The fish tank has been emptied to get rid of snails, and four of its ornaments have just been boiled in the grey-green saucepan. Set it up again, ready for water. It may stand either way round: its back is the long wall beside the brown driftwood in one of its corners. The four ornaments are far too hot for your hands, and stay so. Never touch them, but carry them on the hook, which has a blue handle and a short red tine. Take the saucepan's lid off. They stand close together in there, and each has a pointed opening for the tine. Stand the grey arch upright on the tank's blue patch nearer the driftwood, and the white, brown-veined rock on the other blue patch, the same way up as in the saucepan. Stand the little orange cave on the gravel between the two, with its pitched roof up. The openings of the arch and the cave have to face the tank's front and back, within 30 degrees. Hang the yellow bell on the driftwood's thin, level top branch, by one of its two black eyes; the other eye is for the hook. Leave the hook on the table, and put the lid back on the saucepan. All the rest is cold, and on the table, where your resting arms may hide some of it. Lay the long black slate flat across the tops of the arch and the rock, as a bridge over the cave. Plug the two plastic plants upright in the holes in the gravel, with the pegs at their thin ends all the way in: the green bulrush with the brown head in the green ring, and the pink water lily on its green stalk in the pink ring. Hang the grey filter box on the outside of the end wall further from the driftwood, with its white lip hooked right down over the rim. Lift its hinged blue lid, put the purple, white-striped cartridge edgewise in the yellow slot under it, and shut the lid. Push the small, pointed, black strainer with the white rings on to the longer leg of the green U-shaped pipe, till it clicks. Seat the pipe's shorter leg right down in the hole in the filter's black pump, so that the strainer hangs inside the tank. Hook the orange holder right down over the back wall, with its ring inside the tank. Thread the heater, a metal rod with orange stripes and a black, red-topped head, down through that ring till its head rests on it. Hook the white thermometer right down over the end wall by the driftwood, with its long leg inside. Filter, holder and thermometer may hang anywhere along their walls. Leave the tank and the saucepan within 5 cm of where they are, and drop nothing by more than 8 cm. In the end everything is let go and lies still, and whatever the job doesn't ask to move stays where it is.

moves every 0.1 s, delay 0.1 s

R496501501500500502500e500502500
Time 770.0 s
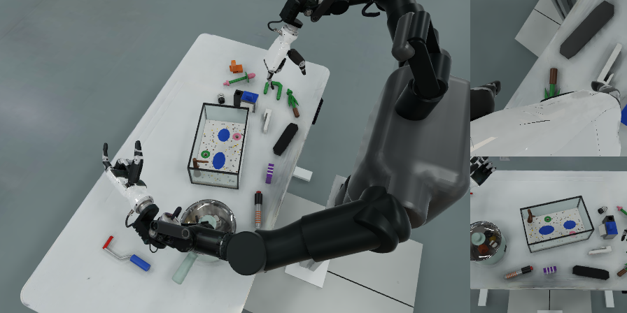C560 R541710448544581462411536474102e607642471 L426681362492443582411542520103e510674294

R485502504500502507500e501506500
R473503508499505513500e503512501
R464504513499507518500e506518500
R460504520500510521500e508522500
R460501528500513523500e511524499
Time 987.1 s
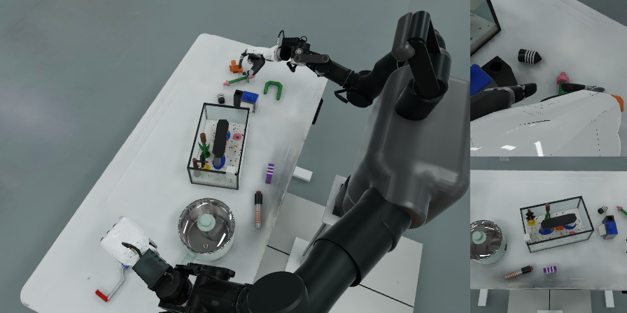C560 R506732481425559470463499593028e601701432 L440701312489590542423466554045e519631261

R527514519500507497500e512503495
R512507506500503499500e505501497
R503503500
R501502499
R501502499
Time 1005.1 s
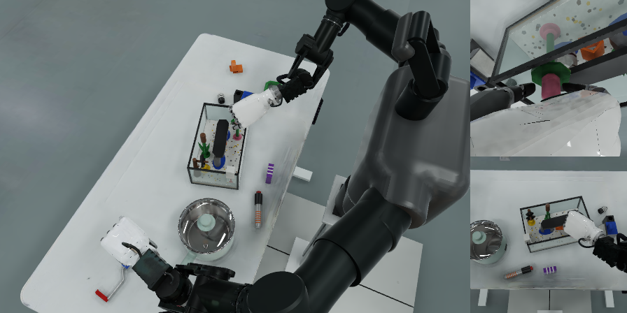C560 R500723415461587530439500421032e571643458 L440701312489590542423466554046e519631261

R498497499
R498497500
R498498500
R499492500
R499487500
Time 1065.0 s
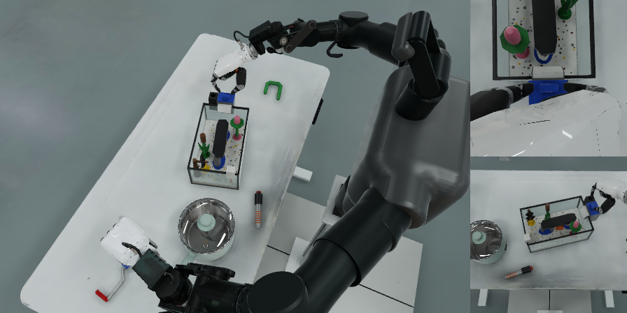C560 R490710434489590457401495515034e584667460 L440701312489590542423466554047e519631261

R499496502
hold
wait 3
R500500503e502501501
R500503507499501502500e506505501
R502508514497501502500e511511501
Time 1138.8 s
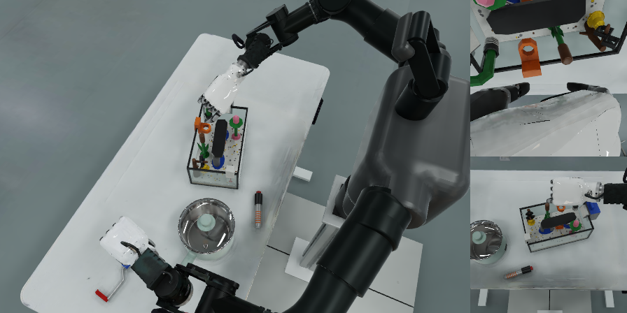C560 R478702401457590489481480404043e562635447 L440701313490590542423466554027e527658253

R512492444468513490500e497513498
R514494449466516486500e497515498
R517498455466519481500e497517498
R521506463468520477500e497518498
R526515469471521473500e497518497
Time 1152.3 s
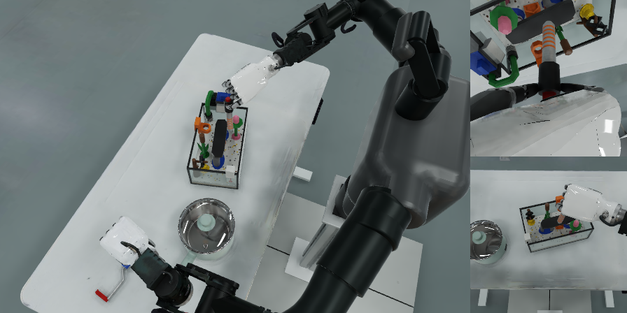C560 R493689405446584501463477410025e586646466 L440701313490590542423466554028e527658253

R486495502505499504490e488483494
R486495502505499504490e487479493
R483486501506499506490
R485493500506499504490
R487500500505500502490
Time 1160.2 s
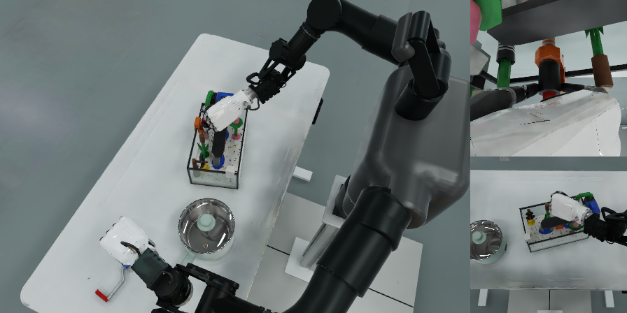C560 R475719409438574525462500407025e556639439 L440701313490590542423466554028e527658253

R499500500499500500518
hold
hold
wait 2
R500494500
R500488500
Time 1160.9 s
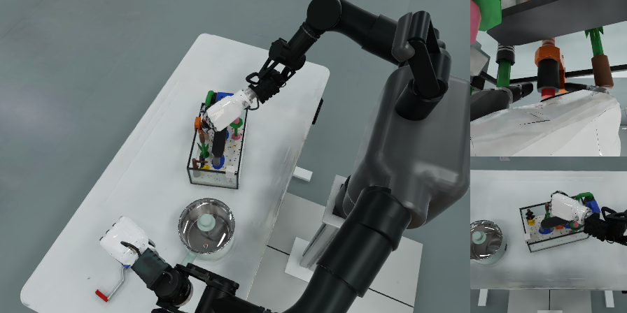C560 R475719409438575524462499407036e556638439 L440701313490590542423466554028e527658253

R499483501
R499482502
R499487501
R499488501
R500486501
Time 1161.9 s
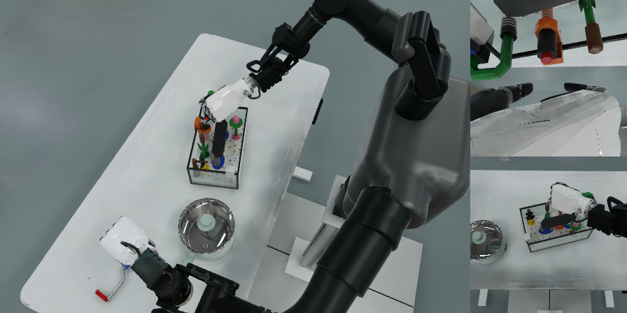C560 R475707409438575524462499407036e559629441 L440701313490590542423466554028e527658253

R499498501
R499498501
R499498501
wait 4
R502499506498504499500e503500505
R506496520490513495500e511500517
R514495535481523491500e522501531
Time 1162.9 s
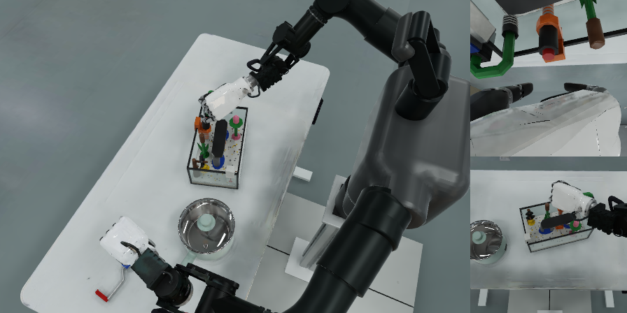C560 R475705411440577524458496410036e561629443 L440701313490590542423466554029e527658253

R522494545476529488500e532502540
R527495543475527487500e537503539
R527494535478522489500e535503532
R520496522486514493500e525502520
R510500511495505497500e511501509
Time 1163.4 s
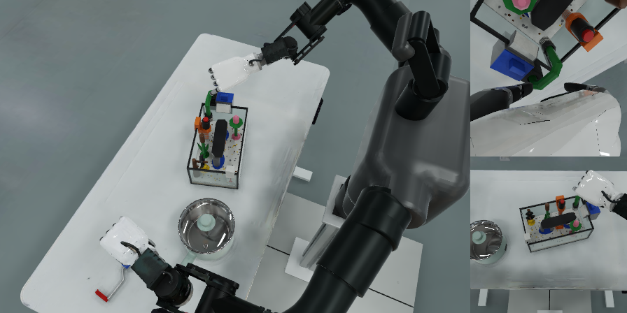C560 R485701427463592510423476441036e575629458 L440701313490590542423466554029e527658253

R503502503
R501503500
R501502500
R501502500
R501502500
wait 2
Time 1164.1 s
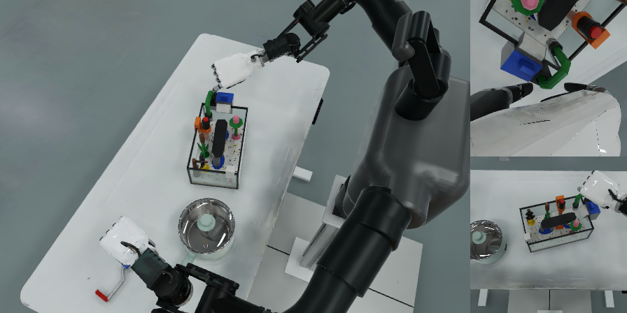C560 R487701428465593509421476444036e578630460 L440701313490590542423466554029e527658253

R501502506497503499500e504503503
R505507523488509496500e514511512
R512512547479518493500e529519521
R521515572473525493500e543523526
R531513589471528495500e553521524
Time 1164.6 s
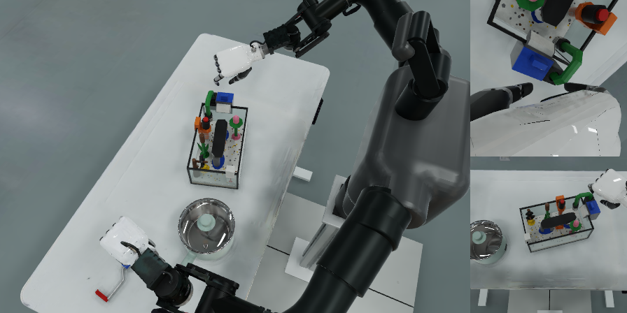C560 R490703439470595492412469463036e585634464 L440701313490590542423466554029e527658253

R538506599473529498500e558515519
R543498596479526501500e555508512
R541494581486521503500e545502506
R530496553493514502500e529499502
R514499523498506501500e512499500
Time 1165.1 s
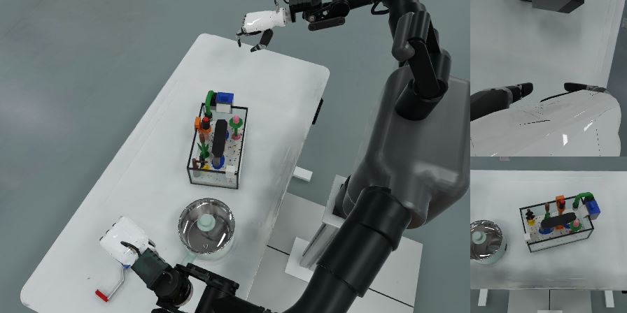C560 R507701479459586470409461514036e608640471 L440701313490590542423466554029e527658253

R504500506
hold
hold
hold
hold
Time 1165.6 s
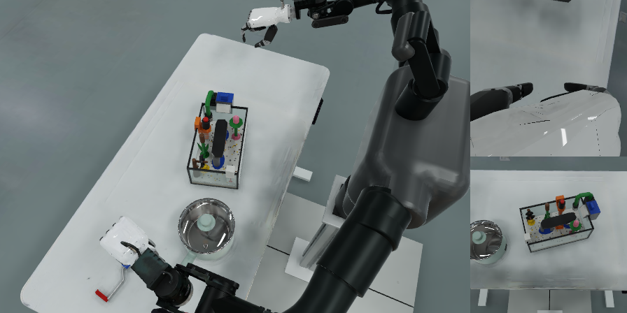C560 R510701483457586471410461517036e611639471 L440701313490590542423466554029e527658253

hold
hold
hold
hold
hold
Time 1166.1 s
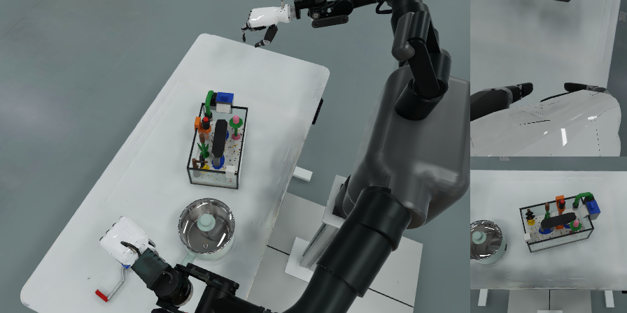C560 R510701483457586471410461517036e611639471 L440701313490590542423466554029e527658253

hold
hold
hold
hold
hold
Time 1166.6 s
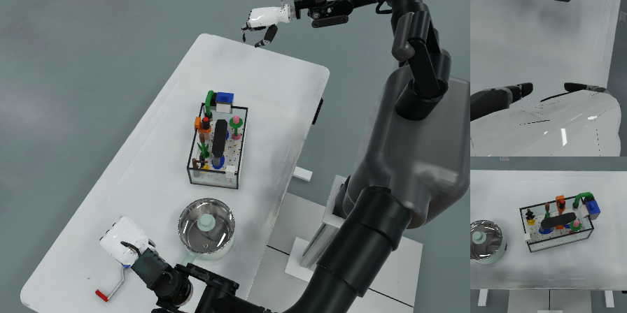C560 R510701483457586471410461518036e611639471 L440701313490590542423466554029e527658253

done
